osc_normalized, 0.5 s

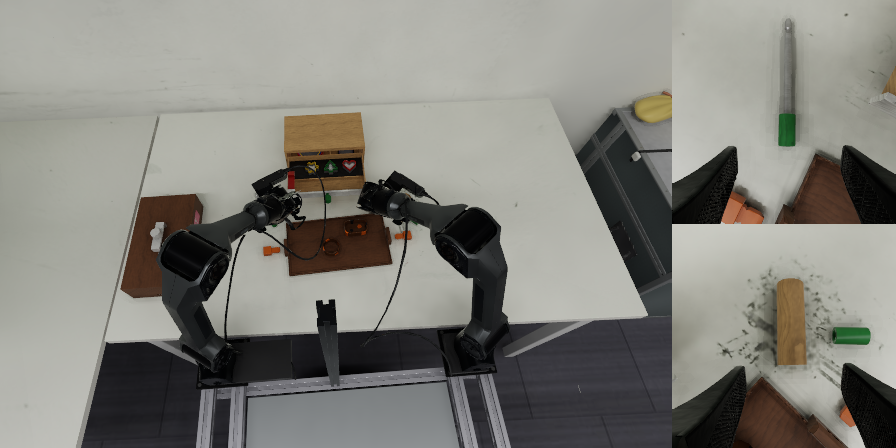R 370 -150 66, 39 -34 -86, -67 -75 0, 65. L 358 178 71, 38 21 -90, 49 -87 0, 72. Camera -171 18 954, 49 -1 -87, -5 -100 -1

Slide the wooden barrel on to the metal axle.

[0.000, 0.000, 0.000, 0.000, 0.000, 0.000, -0.31, 0.002, -0.003, 0.001, 0.000, 0.000, 0.000, -0.45]
